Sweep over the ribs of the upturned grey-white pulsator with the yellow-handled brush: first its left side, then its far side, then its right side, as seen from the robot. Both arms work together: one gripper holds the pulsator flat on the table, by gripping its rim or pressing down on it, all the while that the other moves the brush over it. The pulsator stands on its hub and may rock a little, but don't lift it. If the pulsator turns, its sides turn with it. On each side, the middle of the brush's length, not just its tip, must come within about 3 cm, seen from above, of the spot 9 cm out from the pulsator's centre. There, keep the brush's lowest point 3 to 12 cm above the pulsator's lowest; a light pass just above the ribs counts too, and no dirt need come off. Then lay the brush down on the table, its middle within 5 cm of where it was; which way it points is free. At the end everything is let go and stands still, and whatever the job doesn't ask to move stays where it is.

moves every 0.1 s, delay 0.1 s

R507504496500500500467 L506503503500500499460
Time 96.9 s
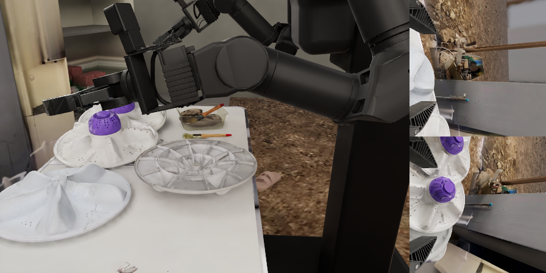C521 R448543575419558490485496599106e572534563 L430543409410526534536501593106e574532393

R513507492500500500467 L512506507500500498460
R519511490500500500472 L517510510499499498460
R522512489500500500487 L520512513499499497460
R526515486 L524513516500500497460e523490495
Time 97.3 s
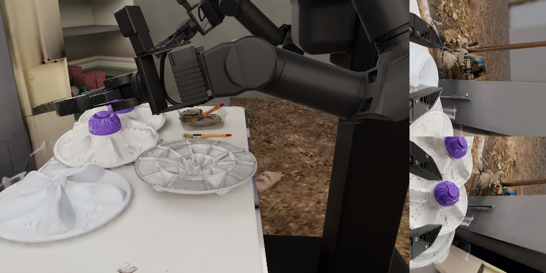C521 R455547571419557490484496599076e581534559 L437546412410529533534501594055e579531393

R528516485 L525513515499500497460e524487493
R529517484e539493488 L526515516499501496460
R530517485e540490490 L525514516499500496465
R531518485 L525513515499499496478
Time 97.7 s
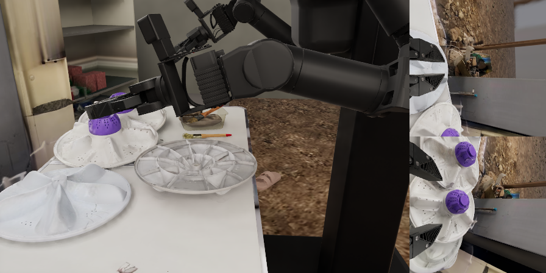C521 R464552566419557490484495599076e593532554 L445551417411533532534502594008e587527393

R531518484500500498500 L526513517500500496493e521486495
R530518483 L526514516500500497500e520484492
R529517482e539478494 L526515516499500497500
R531518482499500498500e539473498 L526515517499500496500
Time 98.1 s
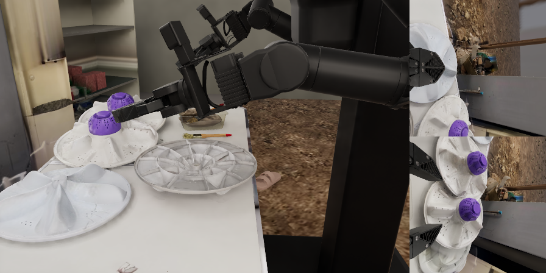C521 R475558559419557491485495599076e608526548 L455556423412537530533501594000e595522393

R532519483 L525513517500500496500
R531517483498500498500 L525513516500500496500e515485495
R531518483497500498500e531469499 L525513516499500497500e514484492
R531517483498500498500e529467506 L526513517499500497500
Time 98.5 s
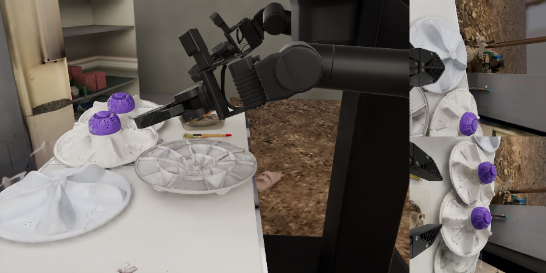C521 R488564552419558489485498599076e623514546 L466561429414542529533501595000e602517393

R532520483498500497500 L527514517500500496500
R532519482497500497500 L526513516500500496500
R531519483497501498500e519469507 L525513516500500496500e510486495
R531518483497501498500e516468514 L525513516500500496500e508486493
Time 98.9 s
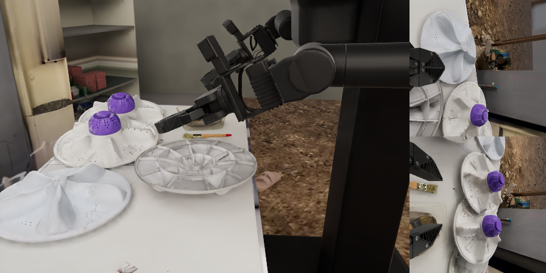C521 R497569547420558489486500599076e630504546 L474566434416546528532501595000e607512393

R533520481497500497500 L526513517499500496500
R530518483497500497500 L525512516499500497500
R526515486498501497500e507480512 L522510515500500497500
R520511490e503483519 L517509510
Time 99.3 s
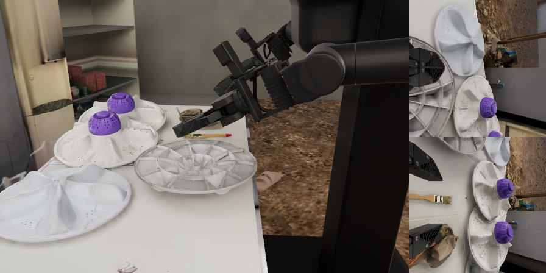C521 R508575541421560488488504599076e635495548 L483570440417550527532501595000e610508392

R517510489 L514508508e502494495
R514508491498499499500 L513507507500499498500e500495493
R512507493e500492511 L512507507
R509506495e499493514 L510505507
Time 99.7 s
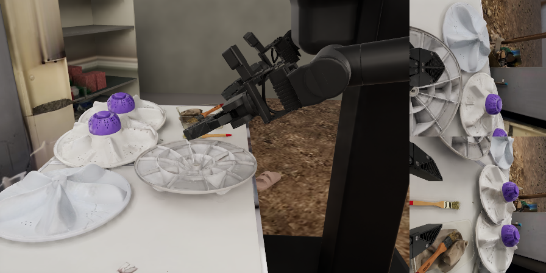C521 R514578537422561486487505599076e636491553 L488573443418551526531500595000e611506391

R507504495 L506504504
R506503496 L506504503500500498500
R506503497499501499500 L506503503
R507504497e499496507 L506503504
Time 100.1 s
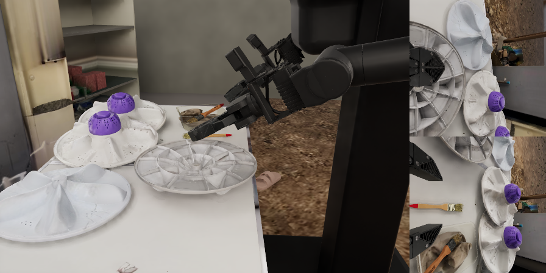C521 R516579536422561486487506599076e636489555 L490574445419552526531500595000e612505391

R507504496e499496509 L506503504
R506504496 L505503502
R503502498 L503502501e498499495
Le498500495
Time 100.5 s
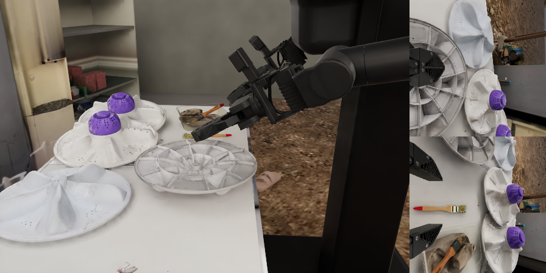C521 R518580535422561486488507599076e635489557 L491574445419552526531500595000e612505391

hold
hold
hold
R495507500501501501460 L500505505
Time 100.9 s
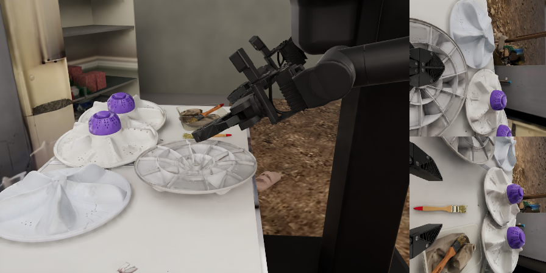C521 R517581535422561486488506599072e635491556 L492575445419552526531500595000e611506391

R490514500503501502460 L499509510
R486520500504502503462 L499514515
R484523500504503503481 L499516517
R488527499502502502491e486527499 L499517517
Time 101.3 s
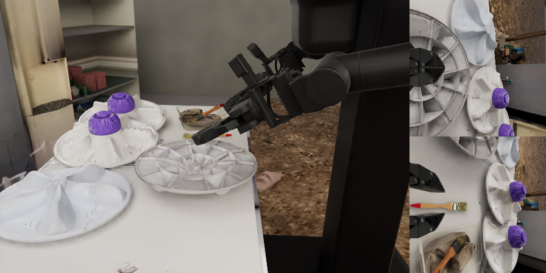C521 R513590535420559492490500600031e632498555 L491581451419552526531500595000e609510393

R491528499e486524503 L498517516500500499500
R494530499 L499516511e490512500
R494529499 L501515506e490508496
R494525499 L503514502
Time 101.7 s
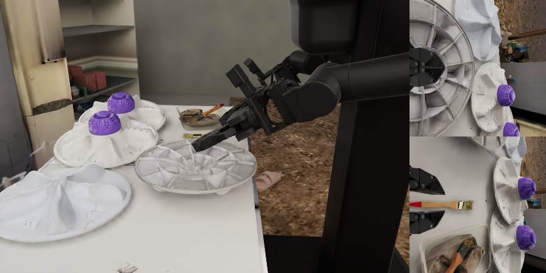C521 R511600535420559492490500600029e627506554 L491586455419553526531500595000e607514395

R493521499 L504512500
R494514499e489512506 L503510499
R495509499e491508509 L503509499
R497504499500500500472 L503507499
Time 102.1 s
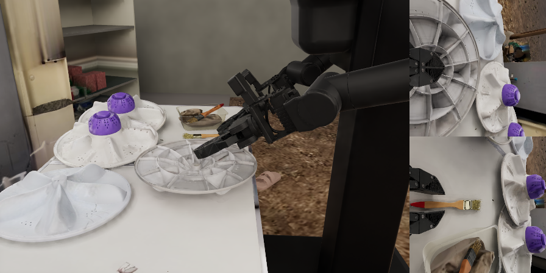C521 R509606535419558492490500600025e624510554 L492590454419553526531500595000e606515394

R499502499500500500472 L503505500e496501494
R501491501500500500481 L503505500e495501493
R501480502500500499491 L503505500
R500471501500498500491 L503505499
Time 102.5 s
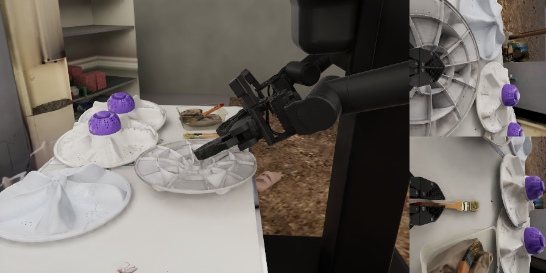C521 R509603535420559492490500600011e624509557 L492590455419552526531500595000e605515393

R499471500500496501491 L504505499
R500477501500497500491 L504505499
R500482501500493500491 L503504499
R500484500500490500491 L503504499
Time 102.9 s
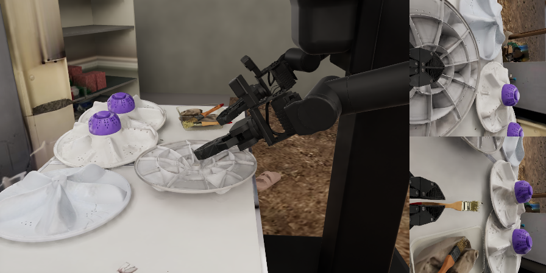C521 R509593534420559486483501599011e626503562 L492590455419552526531500595000e605515393

R500487502501491500491 L503504499
R500489501500493500491 L503504499
R500493500500495500491 L503505499
R500493501500495500491 L503504499
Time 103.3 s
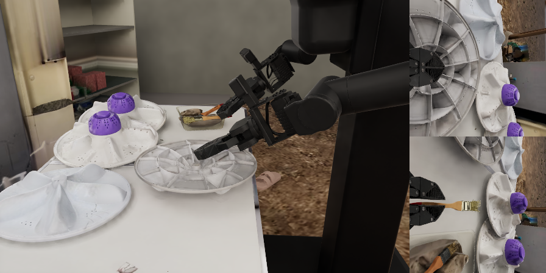C521 R509589534422559477472500596011e625498569 L492590455419552526531500595000e605515393

R500492500500494500491 L503504499
R499492501500494500491 L503504499
R499492500500494500491 L503504499
R499495501501496500491 L503504499
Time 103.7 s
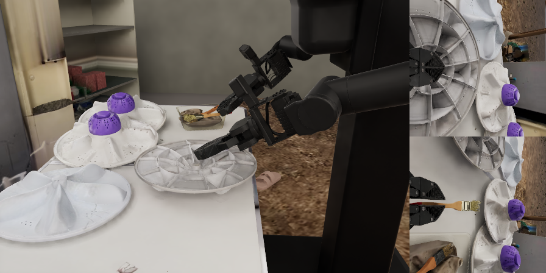C521 R509586534425559471464500593011e624496572 L492590455419552526531500595000e605515393

R500498501 L503504499
L503504499
L503504499
L503504499
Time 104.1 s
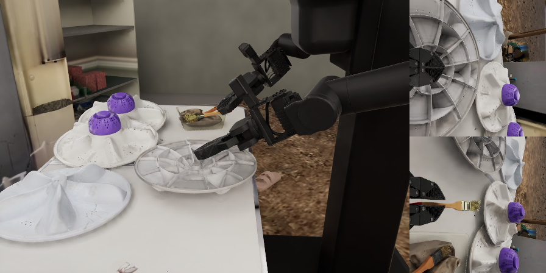C521 R509586534425559471463500593011e623496574 L492590455419552526531500595000e605515393

L503504499
L503504499
L503504499
L503504499
L503504499
L503504499
L503504499
L503504499
R496497491500497500491 L503504499
R492494482501495500491 L503504499
R487491473503492500491 L503504499
R485489468503490500491 L503504499
R483487466503489500491 L503504499
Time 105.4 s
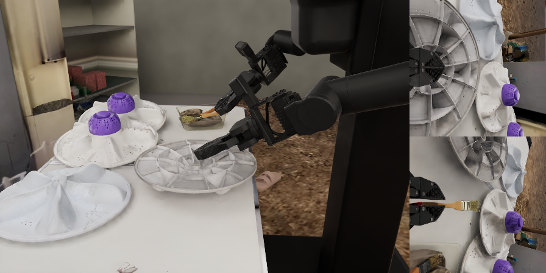C521 R505583524430562464452497588011e618500577 L492590455419552526531500595000e605515393

R484487466503489500491 L503504499
R483486466503489500491 L503504499
R483487466503490500491 L503504499
R482486465503490501491 L503504499
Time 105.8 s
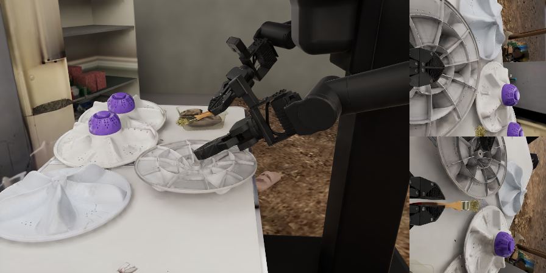C521 R500579512436565458441494580011e610507580 L492590455419552526531500595000e605515393

R483486465503489501491 L503504499
R482486465503489501491 L503504499
R482486466503489501491 L503504499
R482485465502489501491 L503504499
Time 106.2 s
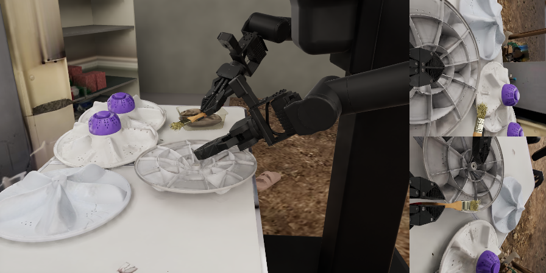C521 R495575497445568452428490568011e593519579 L492590455419552527531500595000e605515393

R481484465502489501491 L503504499
R481485465503490500491 L503504499
R481484465503490501491 L503504499
R482484464503488501491 L503504499
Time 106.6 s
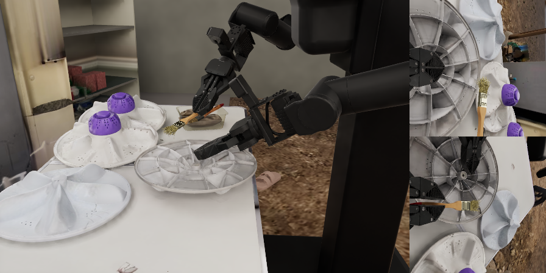C521 R489571484454572447418489556011e574527574 L492590455419552526531500595000e605515393

R483486466503488501491 L503504499
R485487468504486501491 L503504499
R490488469505483500491 L503504499
R490488471506482500491 L503504499
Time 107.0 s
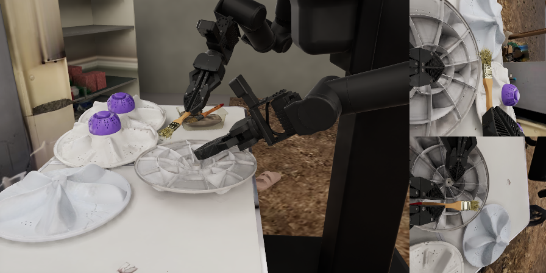C521 R486567471467576443408487536011e551528570 L492590455419552526531500595000e604515393

R490488472507482500491 L503504499e497500495
R491489472507481500491 L503504499e497500495
R491490471507481500491 L503504500
R492495471507481500491 L503504499
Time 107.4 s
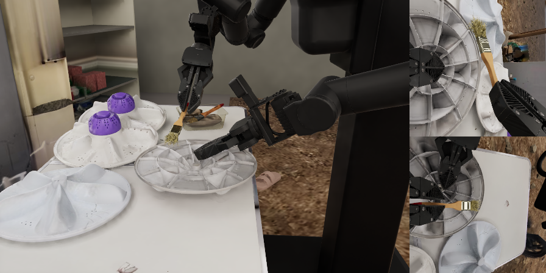C521 R484564460485581444401488509011e528520564 L492590455419552526531500595000e604515392

R494499470506481500491 L503504499
R496504470507482500491 L503504499
R497506469507482500491 L503504499
R500508471507482500491 L503504499
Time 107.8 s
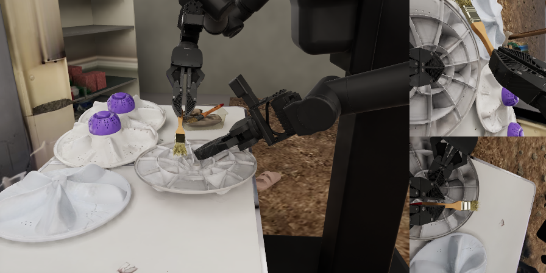C521 R484565447501586449402490481011e512511555 L492590455419552526531500595000e604515392

R501511476507484500491 L503504499
R507516482505487500491 L503504499
R512519487504489500491 L503504499
R508519494503494499491 L503504499
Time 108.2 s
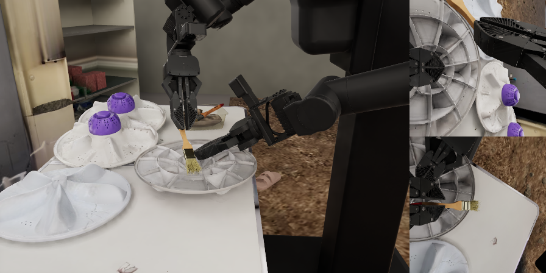C521 R487571441510589455407492464011e506507548 L492590455419552526531500595000e604515392

R499515496502498499491 L503504499
R486511503500506498491 L503504499
R478507507498513497491 L503504499
R474506514496518496491 L503504499
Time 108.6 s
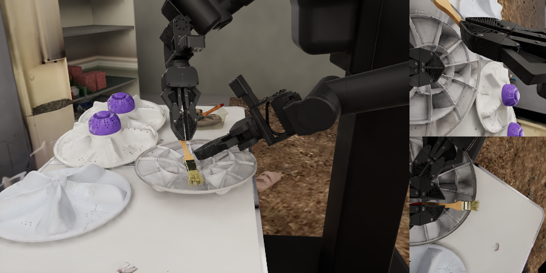C521 R481575442508588453404494474011e508510548 L492590455419552526531500595000e604515392

R475506518496519496491 L503504499
R480507523496520496491 L503504499
R483505524495519496491 L503504499
R489506527495519496491 L503504499
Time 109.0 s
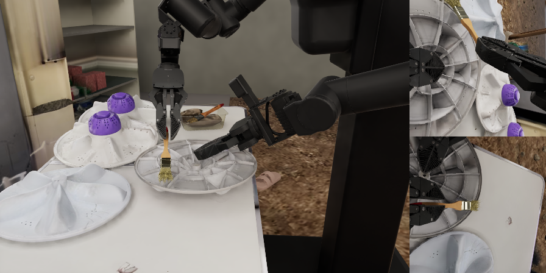C521 R472577451498585447400498502011e517516554 L492590455419552526531500595000e604515392

R491506530495519497491 L503504499
R498506531494519497491 L503504499
R501506533494519498491 L503504499
R508506533495517497491 L503504499
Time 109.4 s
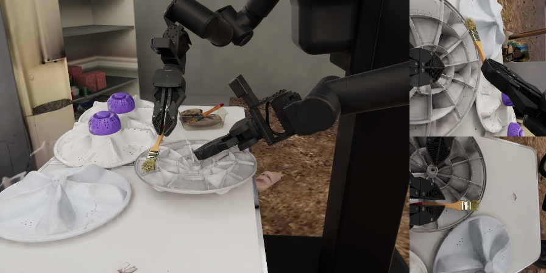C521 R470579462486581443403501525011e528523561 L492590455419552526531500595000e604515392

R512506533495515497491 L503504499
R516504532496514498491 L503504499
R520505531496512498491 L503504499
R525504527496511498491 L503504499
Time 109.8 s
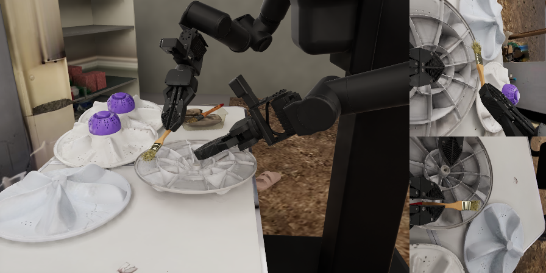C521 R475580475476578442410505544011e547528568 L492590455419552526531500595000e604515392

R527505526496512498491 L503504499
R533505520496511498491 L503504499
R535505517496511498491 L503504499
R538505510496511498491 L503504499
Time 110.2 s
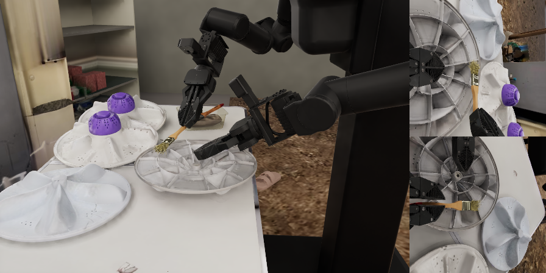C521 R488581485466575443420509559011e570528573 L492590455419552526531500595000e604515392

R539505507496511498491 L503504499
R540505503496509498491 L503504499
R538505502498508498491 L503504499
R530505510499507499491 L503504499
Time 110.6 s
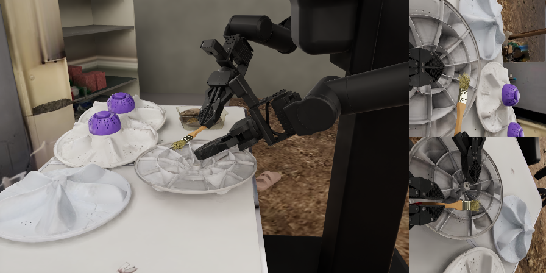C521 R501582487459572444428512569011e589524574 L492590455419552526531500595000e604515392

R522503517499506500491 L503504499
R513505530501508501491 L503504499
R508505535501509502491 L503504499
R506505538501509502491 L503504499
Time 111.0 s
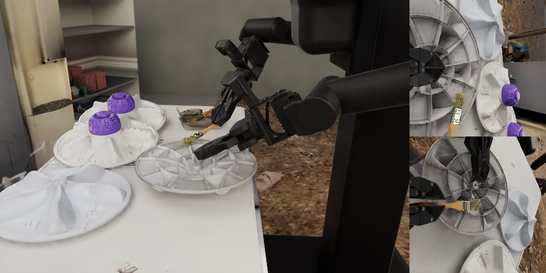C521 R505582496452571448435511575011e601517577 L492590455419552526531500595000e604515392

R507506539501509502491 L503504499
R507507539501510502491 L503504499
R508508539501510501491 L503504499
R508508539501509501491 L503504499
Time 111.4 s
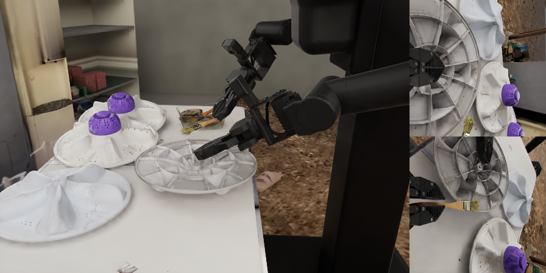C521 R506583513441568457446507584011e612505579 L492590455419552526531500595000e604515392

R507507539501509502491 L503504499
R507507539501510502491 L503504499
R507507539501510501491 L503504499
R506509534501511502491 L503504499
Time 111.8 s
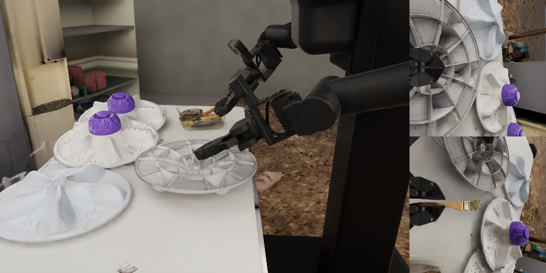C521 R508585526434566464456505590011e618499577 L492590455419552526531500595000e604515392

R505511530501513503491e518497479 L503504499
R504518519500515503491 L503504499
R502523510500518504491 L503504499
R502526501500517505491 L503504499
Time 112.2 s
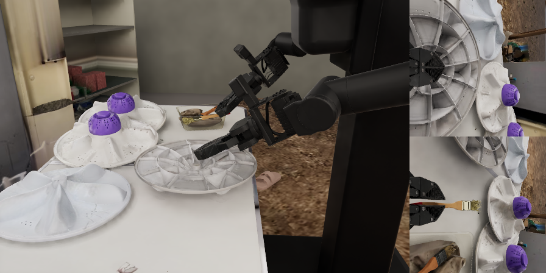C521 R508591535423561483478500598011e624501567 L492590455419552526531500595000e604515392

R502527498500515504491 L503504499
R501518498499509502491 L503504499
R499514498499504501491 L501501500
R499515500 L500499500
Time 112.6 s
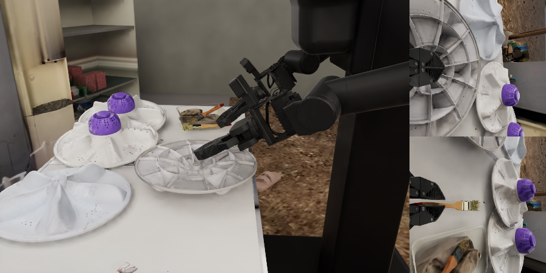C521 R509599535420559491489500599011e625507558 L492590455419553526531500595000e604515392

R500516499 L499497500
R499512499500502500491 L498496500
R499508499 L498496500
R500507499 L498494500
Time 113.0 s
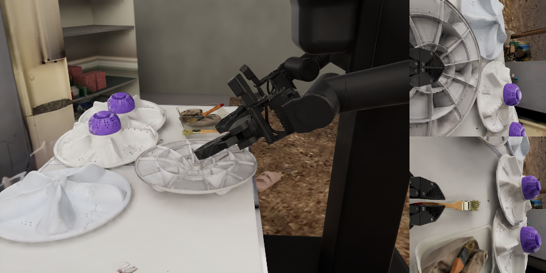C521 R508603535420559492491500600011e624509556 L493590455420554526531500595000e604515392

R500507500 L498493499
R500508499 L497492499
R500508499 L497492499
R500508499e495504504 L497492499
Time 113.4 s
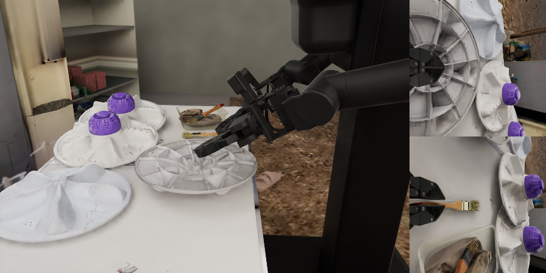C521 R509605535419559493491500600011e623511556 L492589455420554527531500595000e604515392

R499504499e496503505 L498494499
R500502499 L498496499
R501502499 L498497499
R501502499 L498497499
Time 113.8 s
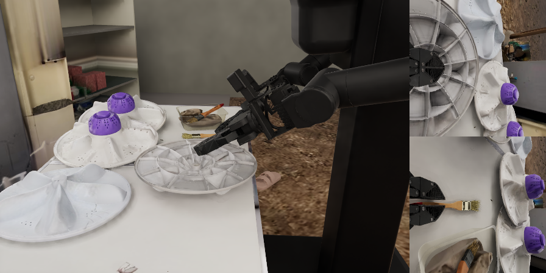C521 R508606535419558493491500600011e622511557 L492588455420554526531500595000e604514392

R501502499 L498497499
R501502499 L498497499
R501502499 L499498499
R501502500
R501502500
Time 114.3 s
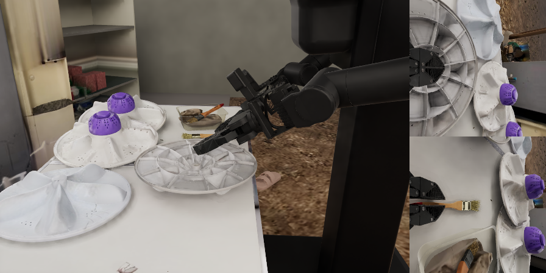C521 R508606535419558493491500600012e622512557 L492587455420553526531500595000e604514391

R501502500
R501502500
R502502500
R502502500
R501502500500500500519
R501502500500500500519
R502502500500500499516
R502501499500500499507
R502501499
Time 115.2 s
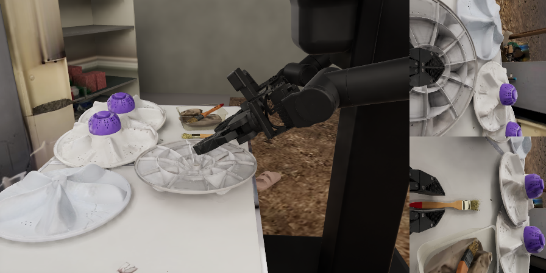C521 R508606535419558493491500600028e622512557 L492587455420553526531500595000e604514391

R502501499
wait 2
R502493500 L500494499500500500540
R502485500 L500488497500500500540
R499474501 L501483495500500500540
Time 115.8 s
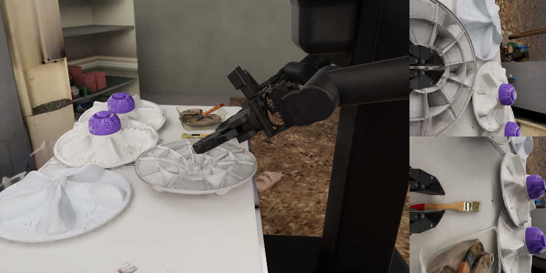C521 R510605534421560492491501600028e623510557 L492585454419553526531500595026e605513390

R494467502 L501480494500500500534
R495466502 L501479494500500500522
R496465503 L501479494499500500512
R496466505 L502479494499500500505
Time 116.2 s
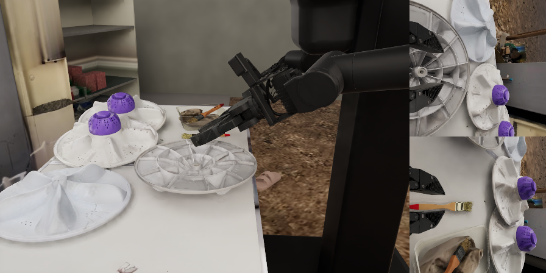C521 R510594534420560493491501600029e627504560 L492576452419553526531500595059e607509387

R496466506 L502479494
R496471506 L502483495
R496475505 L501487496
R496484504 L501494498
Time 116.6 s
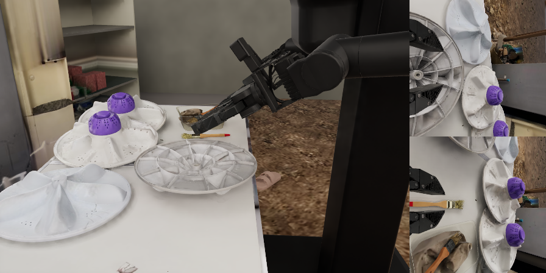C521 R510584536420560493491501600029e629498562 L493569450419553526531500595060e608505385

R496491502
R496494501
R495494501
R495494501
R495494501
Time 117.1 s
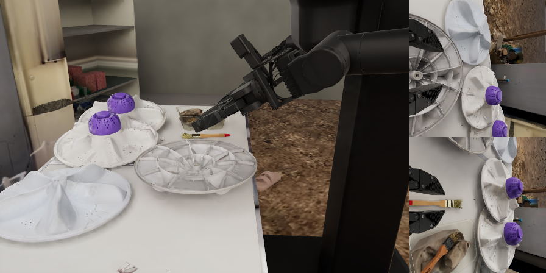C521 R510583536420560493491500600029e629497563 L493568450419553526531500595060e608504385

R496495501
R497497501
R498498501
hold
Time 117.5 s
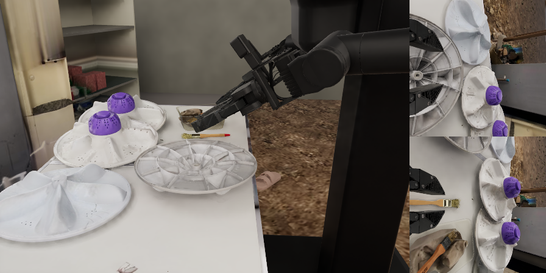C521 R509582537420559493491500600029e629497563 L493568450419553526531500595060e608504385

hold
hold
hold
hold
